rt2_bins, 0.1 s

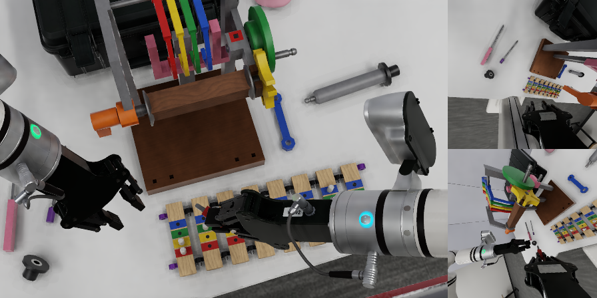R 247 34 206, 35 76 -55, -36 -43 -82, 10. L 298 134 169, -24 -39 -89, 38 -88 29, 28. Camera 110 69 822, 32 -9 -94, -27 -96 0

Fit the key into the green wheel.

0 132 126 132 127 133 125 255 129 131 124 129 124 123 136
